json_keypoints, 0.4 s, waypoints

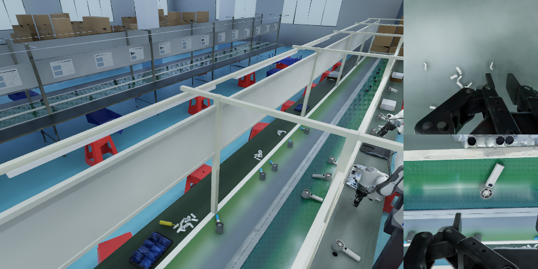R 345 -273 393, 45 1 -89, 2 100 2, 88. L 313 312 54, -1 0 -100, 23 97 0, 23. Camera 415 2119 1449, 54 -68 -49, -78 -62 0
{"right": {"points": [291.0, -274.5, 499.7, 343.8, -327.0, 391.3, 346.3, -219.5, 393.8]}, "left": {"points": [314.8, 312.5, 173.8, 318.2, 333.0, 53.7, 308.5, 291.5, 53.9]}}

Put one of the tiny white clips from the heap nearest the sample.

{"left": {"points": [300.0, 310.3, 158.0, 303.4, 330.2, 37.9, 293.8, 289.4, 38.2]}}
